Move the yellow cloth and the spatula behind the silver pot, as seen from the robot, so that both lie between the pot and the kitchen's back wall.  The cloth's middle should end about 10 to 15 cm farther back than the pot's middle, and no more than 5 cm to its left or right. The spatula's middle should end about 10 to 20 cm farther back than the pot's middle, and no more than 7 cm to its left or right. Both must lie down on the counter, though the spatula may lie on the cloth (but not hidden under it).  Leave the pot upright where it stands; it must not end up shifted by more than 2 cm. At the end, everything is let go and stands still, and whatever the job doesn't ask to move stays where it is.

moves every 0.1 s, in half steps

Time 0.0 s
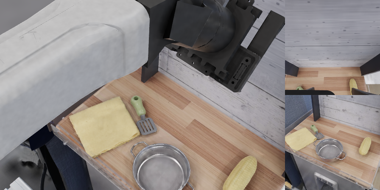C552 R526595343549567555573502432074

R494504509504488497500
R488506519505474493500
R470532531503454493500
R452564535499436494500
R434606536491422498491
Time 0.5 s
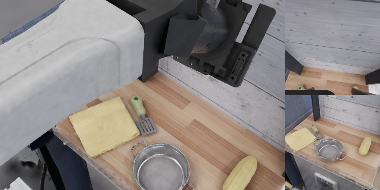C552 R523597346541564565585500447070

R424626536490412500491
R418626538492408500494
R418620540494406499500
R418622540494406499492
R415626534494408499500
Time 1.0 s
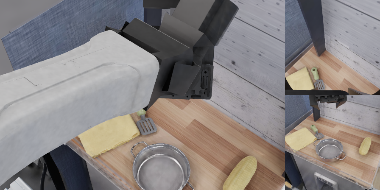C552 R510618352504568573600497497056

R419620523492418502493
R426610516491426504500
R446582507491450506500
R463560500493468506500
R474540493495482505500
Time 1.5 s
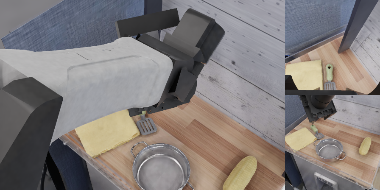C552 R501632356480571568595498530051

R478532490495488507500
R478532490494492509500
R478532490492494510500
R479534488492494510500
R479534488492494510500
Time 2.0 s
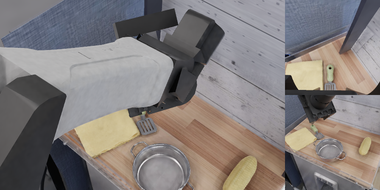C552 R501632356478570568594497533051

R481528490493496508500
R486520491495498505500
R491508496
hold
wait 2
R503506516504504497500
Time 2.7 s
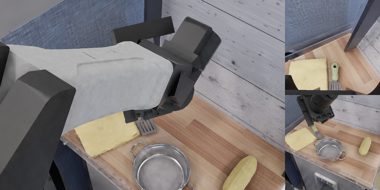C552 R498635355475571565594501535051

R507512531509506494500
R500522549512506491500
R497528562514508491500
R497530556509506492500
R503528544503506495500
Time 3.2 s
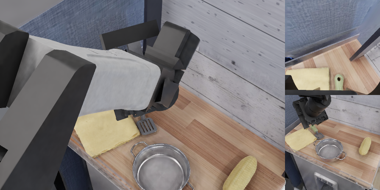C552 R493642362473569567592500538051

R516528525496508499500
R519532510490510500500
R520520508491510498500
R523504512497508495500
R526490515501508494500
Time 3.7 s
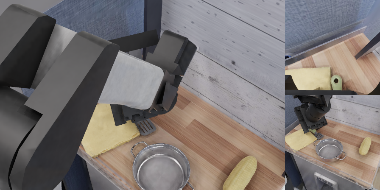C552 R492649362470571564592505538051

R526488515501508494500
R524488515501508494500
R524488515501508494500
R524488515501508494500
R521490512501508494500
R516494507501506496500
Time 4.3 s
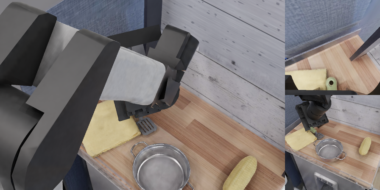C552 R494647364473571565593503536051

R508498500
R504498501
R502498502
hold
R500496502
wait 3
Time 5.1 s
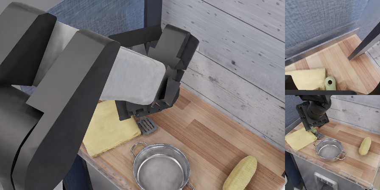C552 R495648364475572565594502535051

hold
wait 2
R500498500500500500460
R500498500500500500460
R500498500500500500463
R497504495498500500483
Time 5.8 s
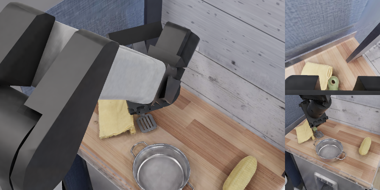C552 R495646365475571566594500535015

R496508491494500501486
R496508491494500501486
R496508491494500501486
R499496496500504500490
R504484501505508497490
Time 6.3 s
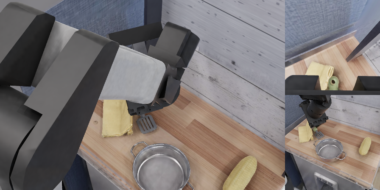C552 R496647365476571566594501534015

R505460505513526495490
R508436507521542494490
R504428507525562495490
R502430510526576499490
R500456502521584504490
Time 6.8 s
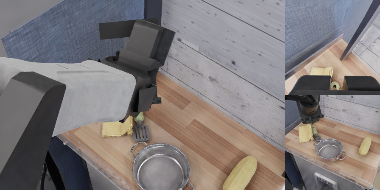C552 R494639363494567574599497511000

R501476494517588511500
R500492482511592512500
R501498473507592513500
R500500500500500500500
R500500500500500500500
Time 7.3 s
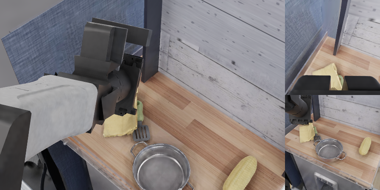C552 R491638360522566571595500470000

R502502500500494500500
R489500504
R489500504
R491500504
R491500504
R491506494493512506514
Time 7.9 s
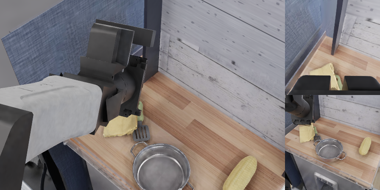C552 R492638360522567571596500471000

R492514483486528511507
R491514477479550517511
R497510474475568517500
R494502479473576518519
R491498477474580520508
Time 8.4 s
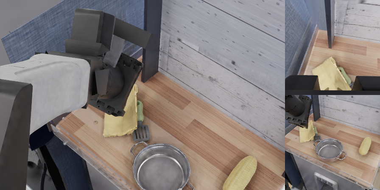C552 R487639359532577556584505446020

R493502475472582520515
R492506471472584520508
R490514471472584520514
R488516472470582521508
R491524486475572519511
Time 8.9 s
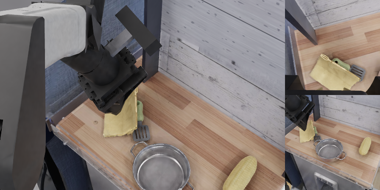C552 R484640359539588526549503413041

R493526497483560516505
R498538502491540508505
R504546507498522502500
R505542505500510498500
R505538505
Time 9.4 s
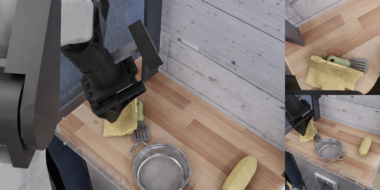C552 R482646359538591513532500405046

R506528501500504498500
R506518499
R506512501
R506510501
R506510501
R507510503
R507510503
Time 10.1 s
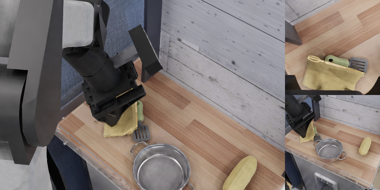C552 R482648358538592512531500405046

R507510503
R507508503
R506506501
R504506501
R502504500
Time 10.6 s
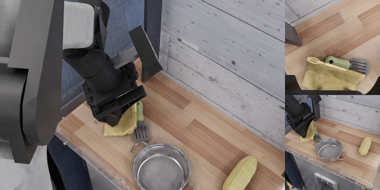C552 R483649359539591513530500405046

R502504500
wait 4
R500494500
R500486500
R506480501
R510474500
R508474500
R508474500
R506482501
R504490501
R503498504
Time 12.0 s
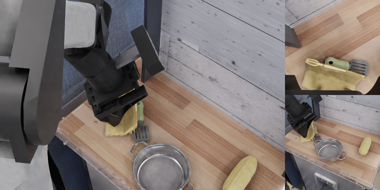C552 R484649359539591512530500404046

R502506502
R502504502
R502504502
R502504502
R501504504
R502504502
R502502502
R503502504
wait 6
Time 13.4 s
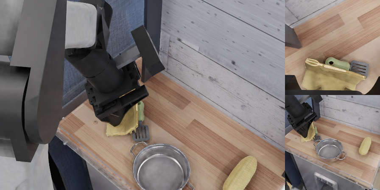C552 R484649359539591513530500405046

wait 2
R494502499498500502500
R487502499497500505500
R477502499495500507500
R469502496496498511500
R458504494493498516500
R451504492492498522500
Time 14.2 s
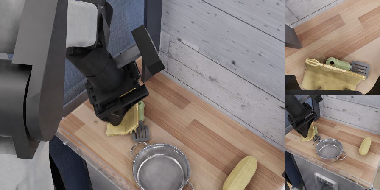C552 R484649359539591512531499405046

R450502494492496522500
R448502495494496522500
R448502484496482519500
R448502476495470515500
R444502465495456515500
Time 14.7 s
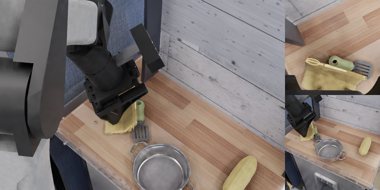C552 R483649360537592512533499406046

R439502453493446516500
R437504444488440519500
R436504438484438520500
R438504437480438523500
R437504433475438526500
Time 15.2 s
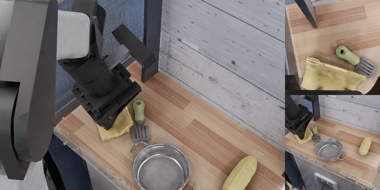C552 R478649356528594522561500421046

R439504433471440528500
R441504431466444532500
R440504429460446535500
R440502427454450536500
R441502435452452535500
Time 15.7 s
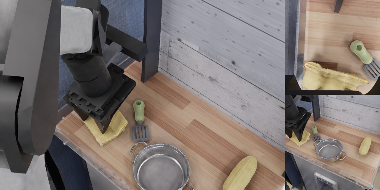C552 R475649353514598516581498441046

R442502437452456535500
R443504442459464531500
R444504448467474527500
R447502452472484524500
R449502453476488521500
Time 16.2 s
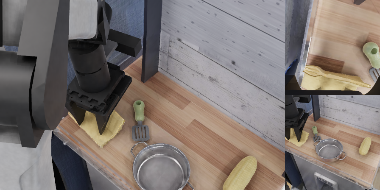C552 R473650352506600506589497454046

R452502457480492521500
R455502458481492518500
R457502460483494518500
R457502462483494516500
R462502467485494515500
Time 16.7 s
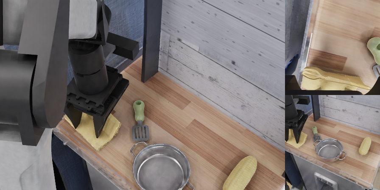C552 R471650350503600503590498456046

R466502472486496513500
R468502474488496513500
R470500476490496510500
R473500477490496510500
R473500477490496510500
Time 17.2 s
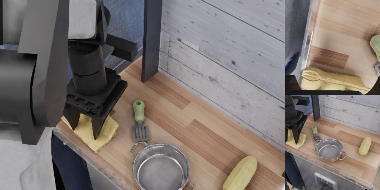C552 R471650349502600501590499456046

R473500479492496510500
R476500483491498508500
R483502487495498507500
R486502493497500507500
R491502496
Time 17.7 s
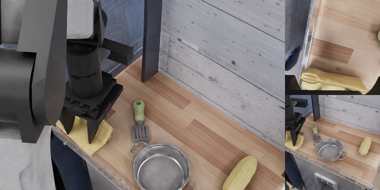C552 R468649346499600497590500457046

R493502497
R496502501
hold
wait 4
R502502510507512496500
R504502518513524493500
